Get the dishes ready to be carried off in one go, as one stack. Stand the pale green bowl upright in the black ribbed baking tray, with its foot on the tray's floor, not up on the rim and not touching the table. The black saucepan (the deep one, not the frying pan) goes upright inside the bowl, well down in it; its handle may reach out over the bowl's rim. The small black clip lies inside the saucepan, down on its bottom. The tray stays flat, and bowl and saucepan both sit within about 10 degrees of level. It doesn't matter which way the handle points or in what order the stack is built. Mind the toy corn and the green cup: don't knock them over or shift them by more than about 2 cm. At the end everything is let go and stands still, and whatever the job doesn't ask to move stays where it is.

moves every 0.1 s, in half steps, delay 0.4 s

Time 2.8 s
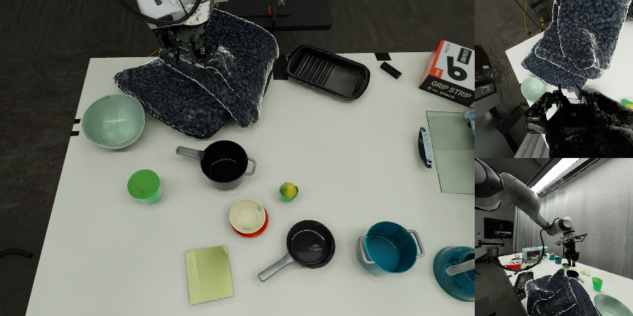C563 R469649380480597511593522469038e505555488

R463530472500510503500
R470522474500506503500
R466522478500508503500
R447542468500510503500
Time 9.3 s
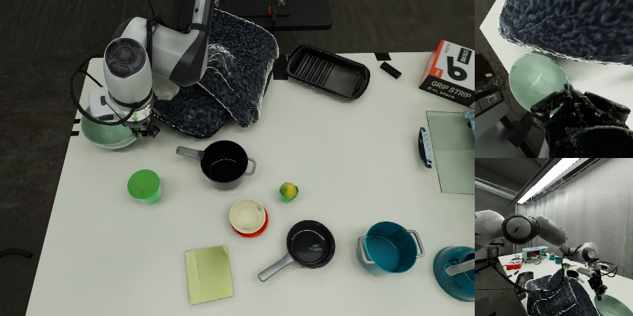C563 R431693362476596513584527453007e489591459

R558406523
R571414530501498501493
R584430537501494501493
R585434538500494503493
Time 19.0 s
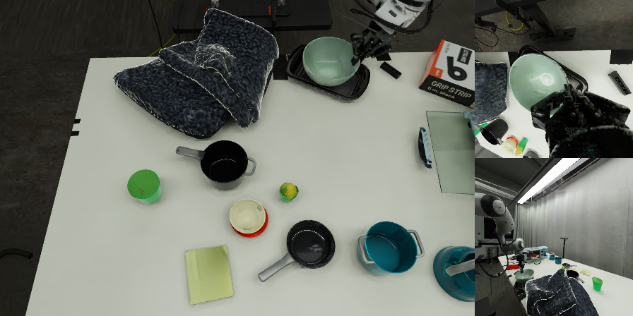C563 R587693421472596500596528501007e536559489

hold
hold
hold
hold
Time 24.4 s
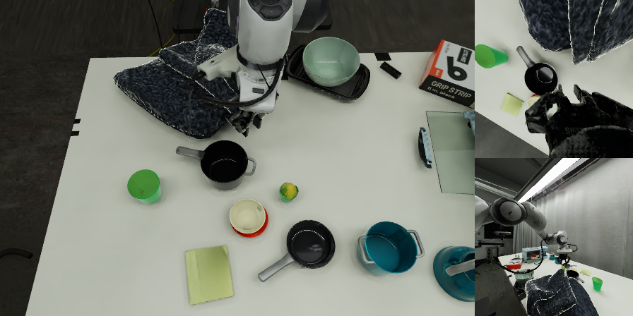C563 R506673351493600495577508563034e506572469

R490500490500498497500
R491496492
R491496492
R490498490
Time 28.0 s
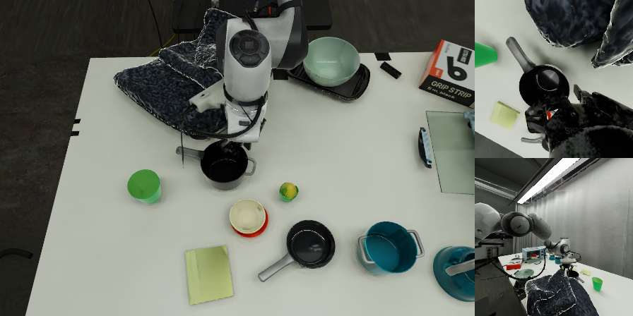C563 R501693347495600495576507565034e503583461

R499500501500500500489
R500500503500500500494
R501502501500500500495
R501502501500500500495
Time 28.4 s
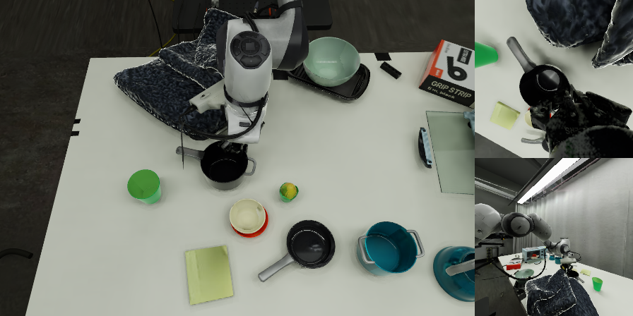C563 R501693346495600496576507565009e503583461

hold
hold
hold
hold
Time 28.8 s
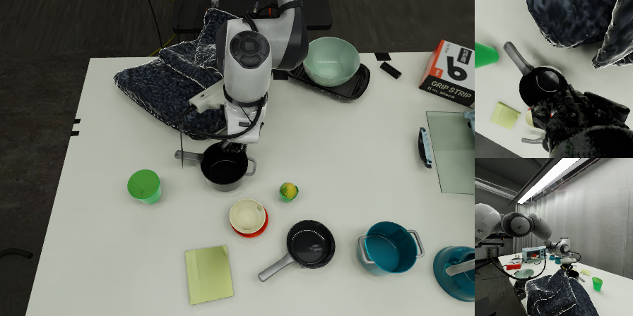C563 R500693346495600496576507565006e503583461

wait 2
R501476501
R501450501
R500412500
R499396501
R506392508
R513396515
R536412540
R553432560
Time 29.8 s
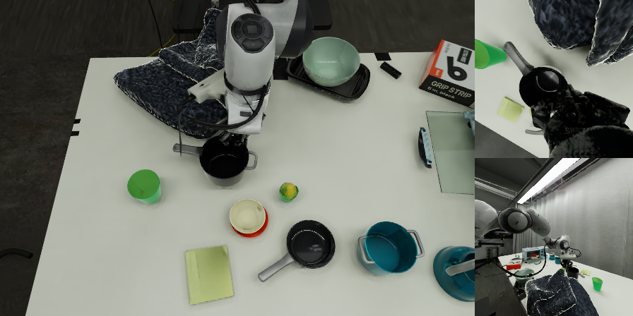C563 R501681346494600496576507565006e504578464

R558460564
R549472553
R540480547
R526488528
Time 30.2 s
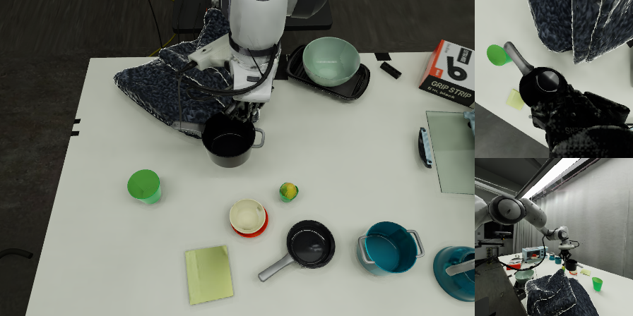C563 R506662352495600496576507565006e506569471

R529484531
R534484536
R547478552
R532482533
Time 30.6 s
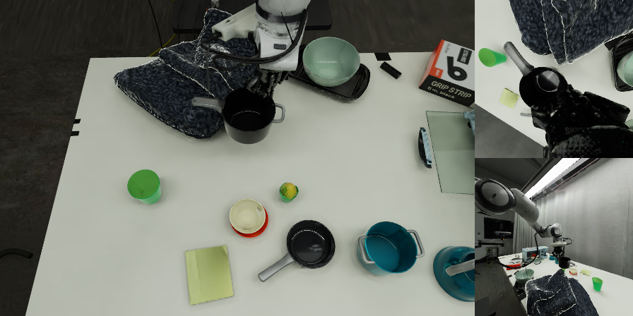C563 R516657363494600496576507565005e509560481

R526488531
R533494535
R552486553
R533484535
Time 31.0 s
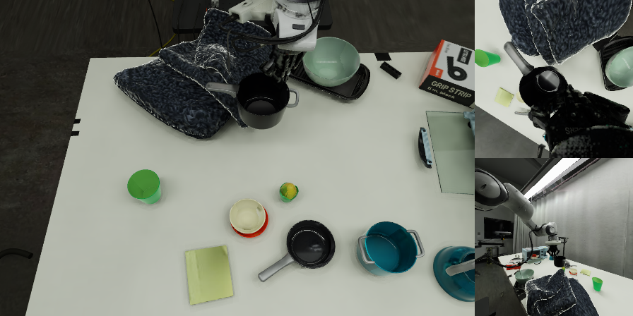C563 R524654371494600496575507565005e512555488

R524492529
R532500533
R552498553
R534492536
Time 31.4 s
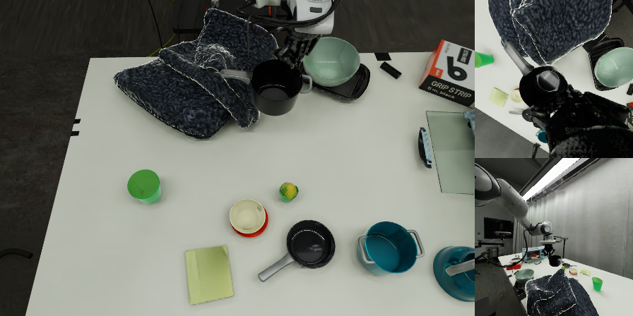C563 R532652379494600496575507565005e514551494

R526498531
R532506533
R552508550
R532498533
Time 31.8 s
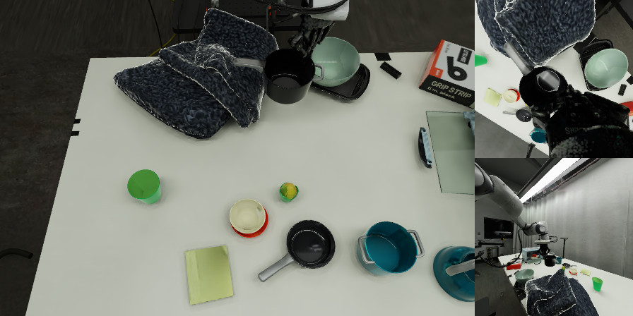C563 R540652388494600496575507565005e515549500

R524502529
R533508535
R553512552
R533502532
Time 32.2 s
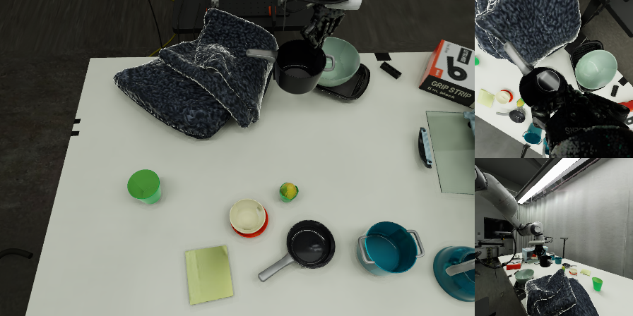C563 R547654396494600496575507565005e517547506

R524504527
R532512533
R553516552
R533504532
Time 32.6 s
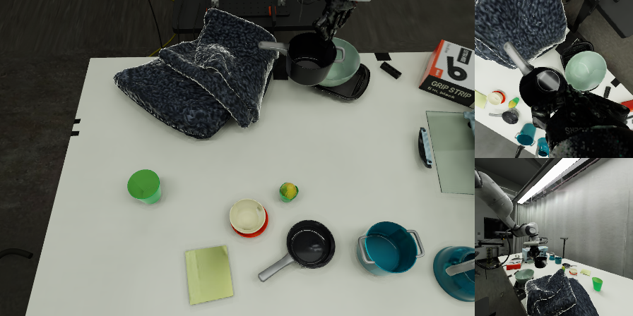C563 R555656404494600496575507565005e518546510

R524502527
R533510532
R552516550
R533506532
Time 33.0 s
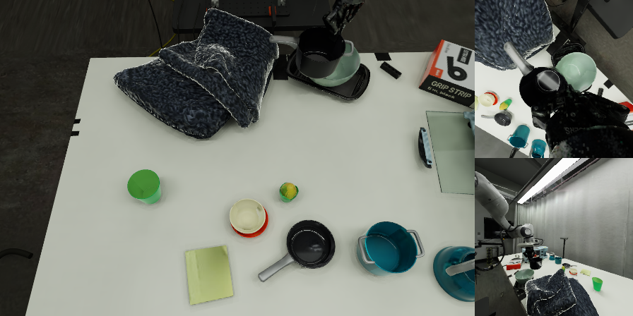C563 R563659412494600496575507565005e520545514

R520502522
R522504521
R533508529
R529504525
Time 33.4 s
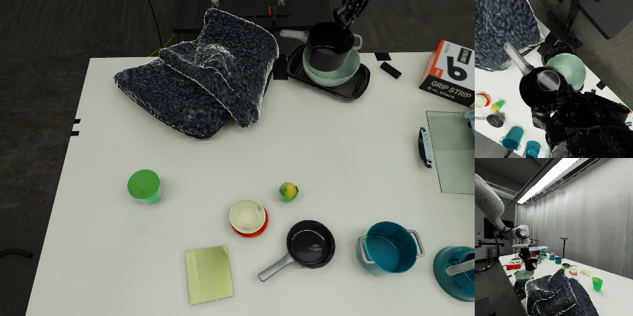C563 R569662419494600496575507565005e521545516

R516500515
R511504511
R510506507
R509508506
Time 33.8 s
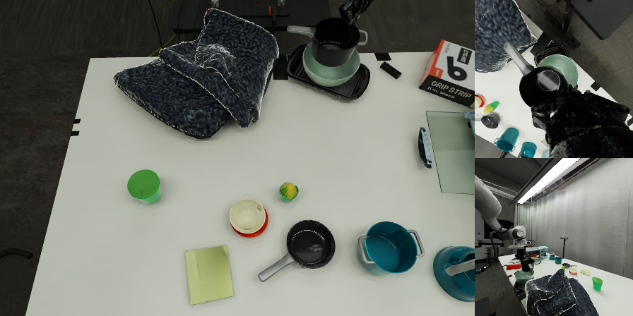C563 R575664426494600496576507565005e521545518

R510506504
R510508504
R509506503
R506504500
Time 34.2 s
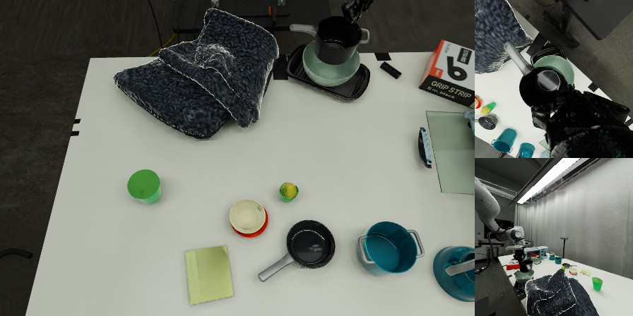C563 R577666428494600496576507565005e522544519

R504500499
R503496497
R501496496
R501496496
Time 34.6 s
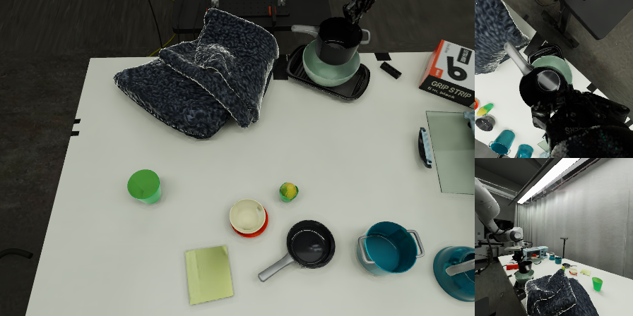C563 R579668430495600496576507565005e522545518

R501496496
R501496496
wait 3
R500528500
R500556500
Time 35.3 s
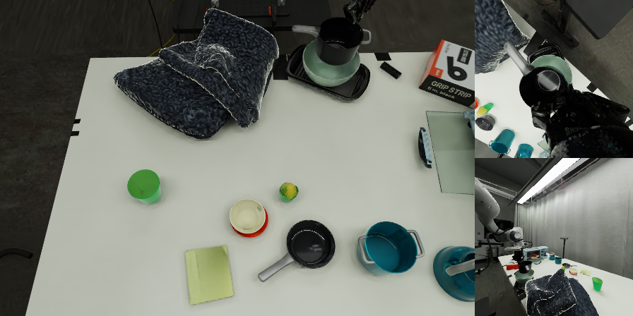C563 R579668430495600496576507565005e522545517

R501548499
R500538497
R499528499
R500540500
R501538499
R500524497
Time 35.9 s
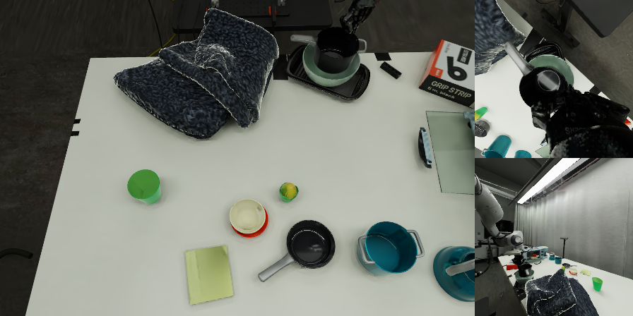C563 R579676430495600496576507565005e523546512

R500518500
R500518500
R499516499
R500514497
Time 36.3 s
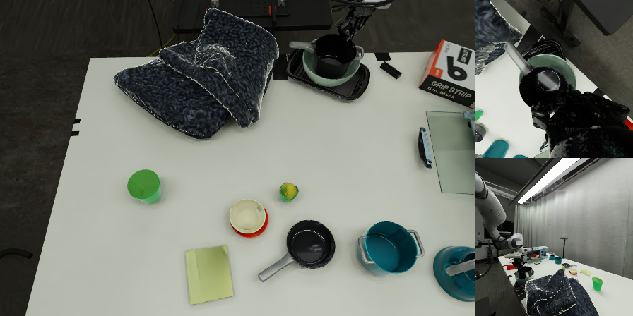C563 R579683430494600496576507565005e524547507

R501514499
R500516500
R500510500
hold
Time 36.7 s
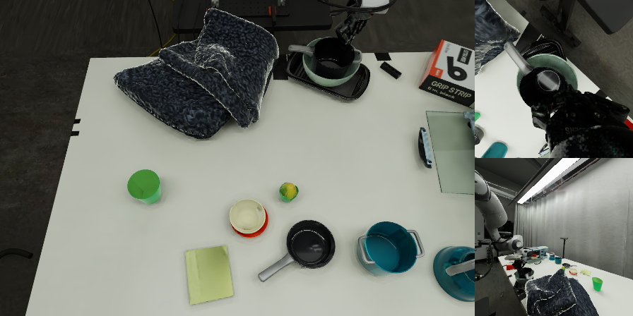C563 R579686430494600496576507565005e524548505

hold
hold
hold
R500500500500500500514
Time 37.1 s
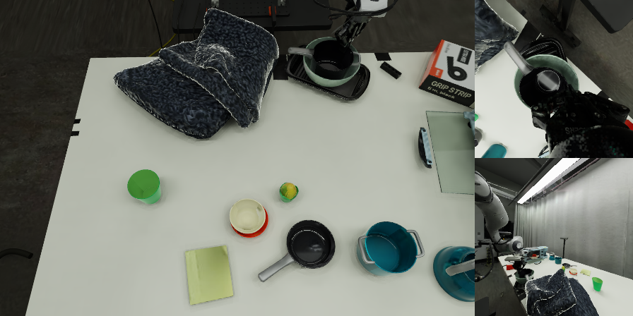C563 R579688430494600496576507565005e524549503

R500500500500500500512
R500500500500500500511
hold
hold
hold
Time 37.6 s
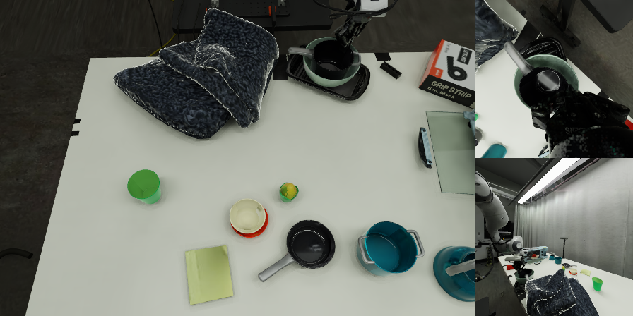C563 R579688430494600496576507565011e524549503

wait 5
R501478501
R501458501
R518430501
R534420502
R558456495503500497500
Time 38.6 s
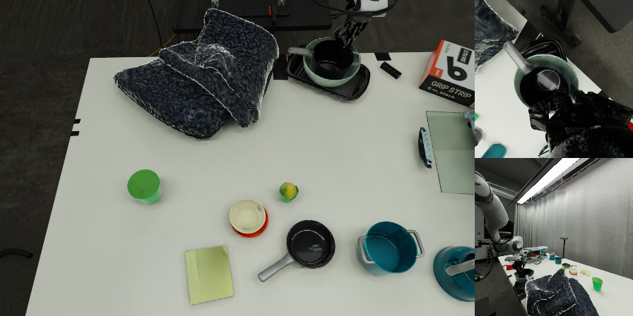C563 R579688429494600496576507565017e524549504

R566494489
R572522483504500496500
R545512485
R544502487
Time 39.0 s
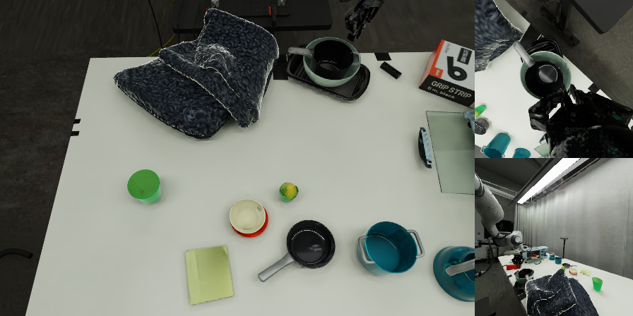C563 R584675429495600495576507565017e524547510

R552506489501500499500
R576516488
R546514487
R539508485503500500500
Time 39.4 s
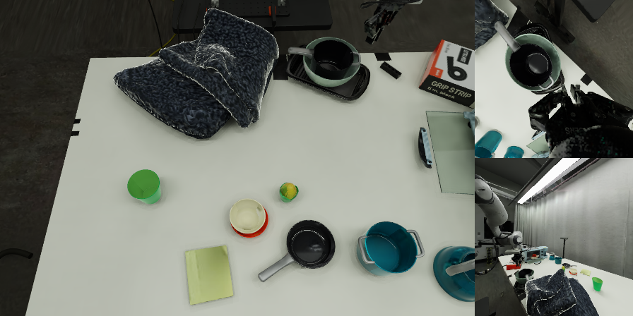C563 R596676427497600497576504565017e527550501

R544506489
R552510489503500497500
R541510489
R521504490
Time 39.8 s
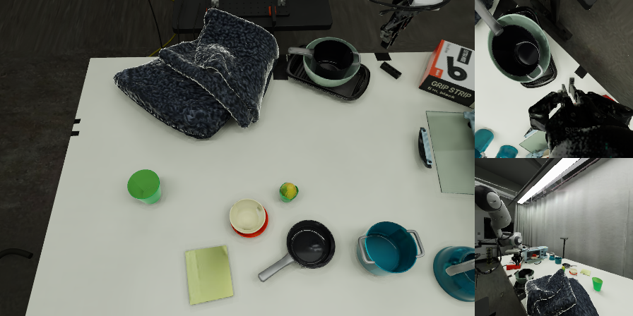C563 R607679425498600498576502565017e531554494

R520502494
R518504495
R518504493
R515502493
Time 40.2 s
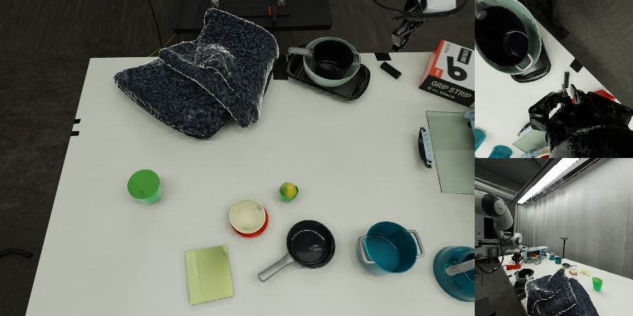C563 R616681423500600500576500565017e534558489

R515502496
R514502497
R515502496
R508502494
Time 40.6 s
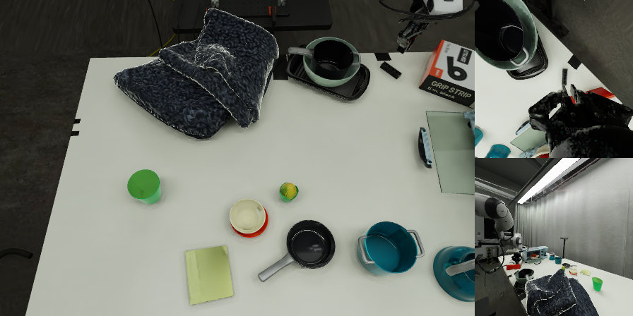C563 R619681422500600500576500565017e536560488

R503500497
hold
hold
hold
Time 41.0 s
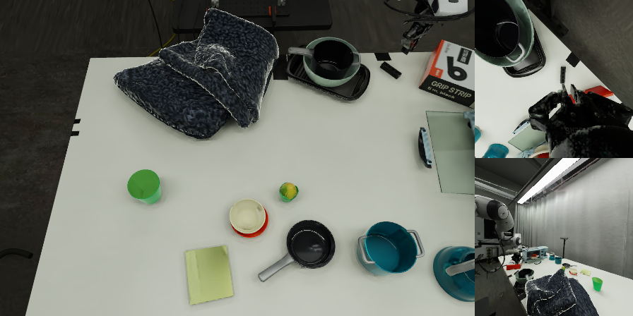C563 R622682422500600500576500565017e537561486

R497518503501500499525
R493538507501500499525
R493562510501502499521
R493566507499502499512
R497546506
